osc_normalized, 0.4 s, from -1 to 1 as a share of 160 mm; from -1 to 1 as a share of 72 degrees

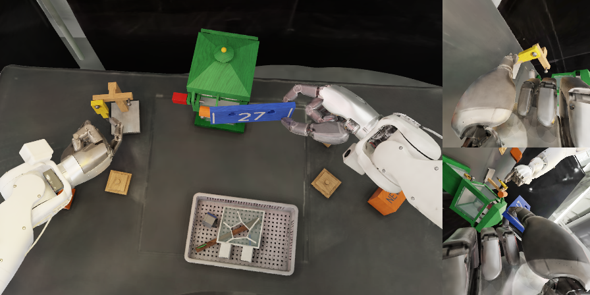R 524 -100 253, 0 88 -48, -100 1 0, 8, tips -43 -85 194, -41 -100 193, -25 -77 96, -5 -80 91, 13 -87 82. L 558 288 116, 97 7 -24, 10 -99 11, 44, tips -49 69 197, -47 122 198, -25 77 98, -4 79 93, 14 85 83. Camera 237 13 950, 30 0 -95, 1 -100 0

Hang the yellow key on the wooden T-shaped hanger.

[0.000, 0.000, 0.000, 0.000, 0.000, 0.000, 1.00, 0.000, 0.000, 0.000, 0.000, 0.000, 0.000, 0.000, 0.000, 0.000, 0.000, 0.000, 0.000, 0.000, 0.000, 0.000, -0.054, -0.005, 0.107, 0.000, 0.000, 0.000, 0.00, 0.000, 0.000, 0.000, 0.000, 0.000, 0.000, 0.000, 0.000, 0.000, 0.000, 0.000, 0.000, 0.000, 0.000, 0.000]
